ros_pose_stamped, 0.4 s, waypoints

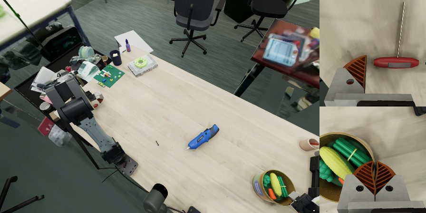R 284 -469 97, 39 -2 -92, -26 -96 -9, 4. L 123 601 24, 3 6 -100, 92 -38 1, 108. Camera 3 -5 807, 40 29 -87, 57 -82 0
right_pose: {position: {x: 0.2841, y: -0.4689, z: 0.0972}, orientation: {x: -0.971, y: 0.135, z: -0.197, w: 0.017}}
right_gripper: {position: 0.0042}
left_pose: {position: {x: 0.1228, y: 0.6007, z: 0.0238}, orientation: {x: -0.831, y: -0.555, z: -0.029, w: 0.016}}
left_gripper: {position: 0.1076}

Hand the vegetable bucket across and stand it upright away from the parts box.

right_pose: {position: {x: 0.2850, y: -0.4695, z: 0.0971}, orientation: {x: -0.971, y: 0.134, z: -0.199, w: 0.016}}
right_gripper: {position: 0.0000}
left_pose: {position: {x: 0.1209, y: 0.5957, z: 0.0155}, orientation: {x: -0.832, y: -0.554, z: -0.022, w: 0.011}}
left_gripper: {position: 0.1081}
